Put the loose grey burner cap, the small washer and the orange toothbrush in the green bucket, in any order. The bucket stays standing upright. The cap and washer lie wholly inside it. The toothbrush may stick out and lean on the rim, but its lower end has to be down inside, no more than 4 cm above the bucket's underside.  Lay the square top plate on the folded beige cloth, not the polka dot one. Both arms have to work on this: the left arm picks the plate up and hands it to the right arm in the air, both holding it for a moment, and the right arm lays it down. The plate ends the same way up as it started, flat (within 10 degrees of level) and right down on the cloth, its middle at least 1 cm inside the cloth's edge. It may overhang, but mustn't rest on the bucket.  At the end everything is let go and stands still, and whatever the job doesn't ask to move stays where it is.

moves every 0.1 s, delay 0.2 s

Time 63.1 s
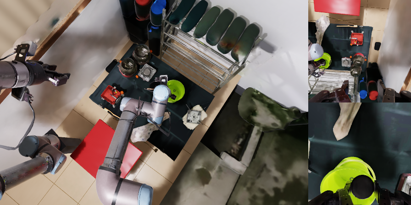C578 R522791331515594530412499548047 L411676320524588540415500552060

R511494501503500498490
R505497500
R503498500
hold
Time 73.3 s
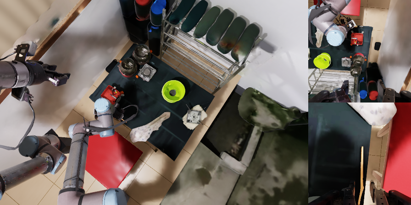C578 R435815298500600500450500413032 L411676320524588540415500552060

R502513499
R502512500
R502511500500501500500
R501509500
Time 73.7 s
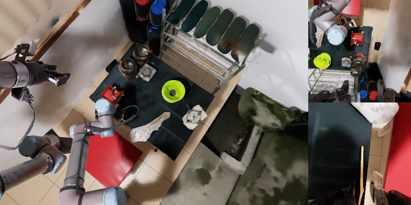C578 R435818298500600500450500413032 L411676320524588540415500552060

R501508500
R501507500
R501507500
R501507500
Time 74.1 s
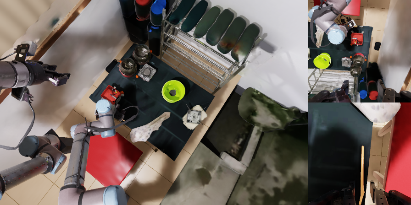C578 R435820298500600500450500414032 L411676320524588540415500552060

R501507500
R501507499
R501506499
R501506499
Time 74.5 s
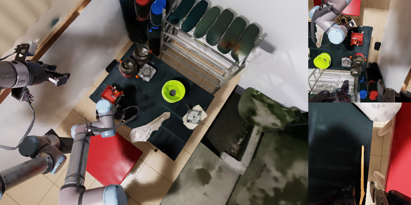C578 R435821298500600500450500414032 L411676320524588540415500552060

R501505500
R501505500
R501506500
R501506500
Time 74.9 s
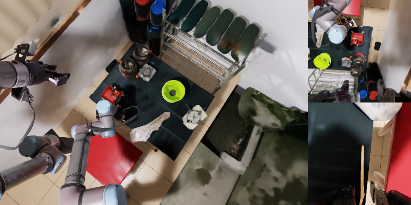C578 R435822298500600500450500414032 L411676320524588540415500552060

R501506500
R501506500
R501505500
R501505500
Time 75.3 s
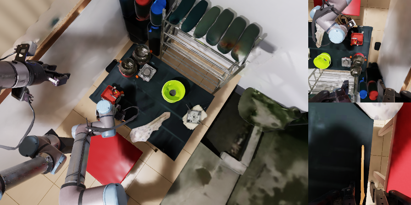C578 R435823298500600500450500414032 L411676320524588540415500552060

R501504499
R501503499
R501503499
R501502500
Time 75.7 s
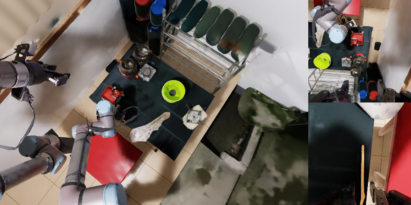C578 R435824298500600500450500414032 L411676320524588540415500552060

R501502500
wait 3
R500501500499500500468
R500501500499500500468
R500500500500500500468
hold
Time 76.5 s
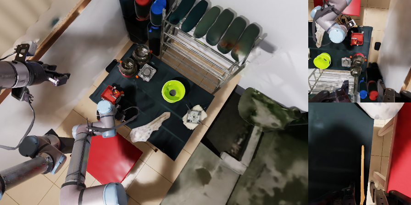C578 R436825298500600500450500414032 L411676320524588540415500552060

R500499500500500500481
R500499500500500500493
R500499500500500500493
R500499500500500500493
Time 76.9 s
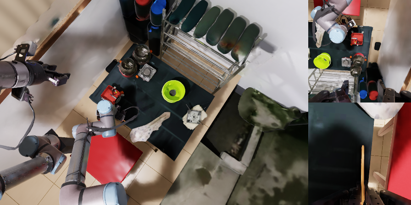C578 R436825298500600500450500414007 L411676320524588540415500552060

R500495500
R500491500
R500485500
R500479501
R500476501
R500474501
R500473501
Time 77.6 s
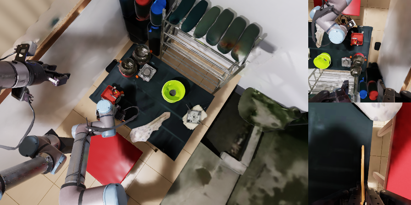C578 R436822298500600500450500414007 L411676320524588540415500552060

R500474501
R500474501
R500474501
R500473500
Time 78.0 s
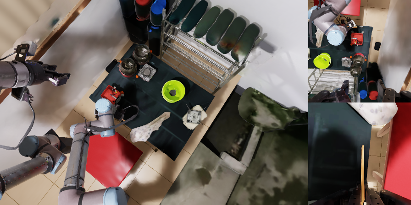C578 R436817298500600500449500414007 L411676320524588540415500552060

R500473500
R500473500
R499474501
R499480501
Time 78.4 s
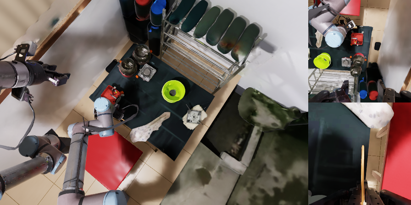C578 R436811298500600500449500414007 L411676320524588540415500552060

R499486501
R500491501
R500494500
R500496500
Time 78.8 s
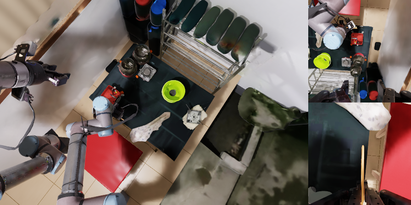C578 R436806298500600500449500414007 L411676320524588540415500552060

R500498500
hold
hold
hold
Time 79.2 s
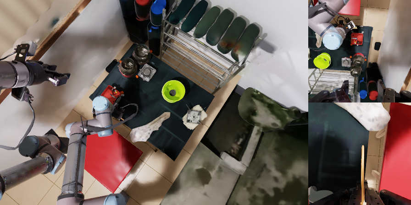C578 R436805298500600500449500414007 L411676320524588540415500552060

R503499504501502500493
R513498516504508500493
R530495533509518500493
R551493552515529500493
R575489568520539501493
R598484580525549502493
R583487564521540502493
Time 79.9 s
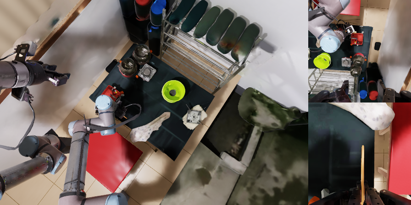C578 R442804305500600507439505421007 L411676320524588540415500552060

R599482566524545503493
R615478565527549505493
R595481551522540504493
R613476550526545506493
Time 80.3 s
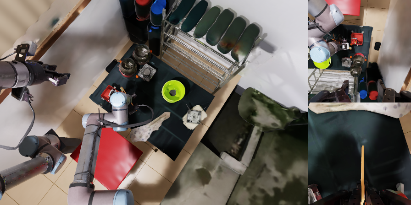C578 R463800322505597525415517451007 L411676320524588540415500552060

R625473545528548507493
R602478534523538506493
R613475529525541507493
R615473522526540507493
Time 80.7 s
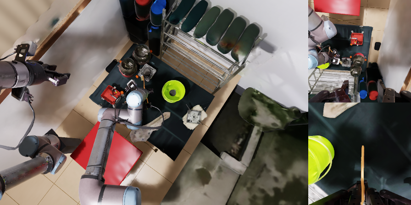C578 R490794335513590542402519490007 L411676320524588540415500552060

R617472516527540507493
R608474510525536507493
R584480505520527506493
R556488502513518504493
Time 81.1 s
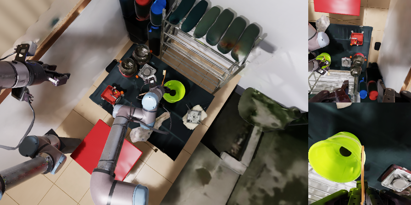C578 R517787341525580554404512527007 L411676320524588540415500552060

R533494500507510502493
R517498500503505501493
R509501500501503500493
R504502500
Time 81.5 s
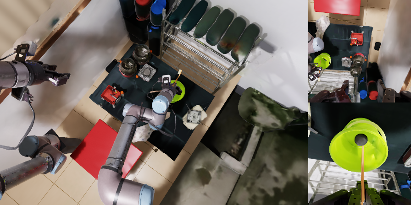C578 R533783342532574559410504544007 L411676320524588540415500552060

R502503500
R501503500
R501503500
R501503500
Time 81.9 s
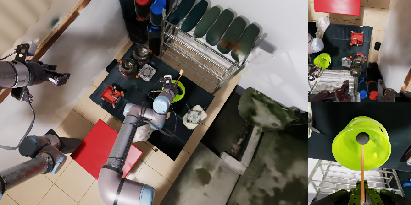C578 R535782342534573559411503546007 L411676320524588540415500552060

R500503500
hold
hold
hold
hold
